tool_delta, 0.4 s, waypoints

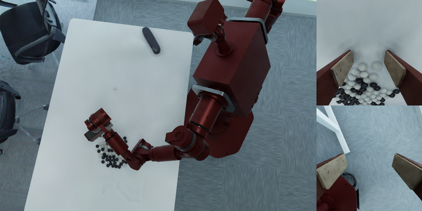R 274 1638 867, -29 95 13, 49 3 87, 74. L -311 1354 145, -1 100 0, 77 1 64, 49. Base. Camera 1371, 0 98 22, 100 0 0

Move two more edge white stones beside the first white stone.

R500500500500500500500 L482499505501500503499 B500500500
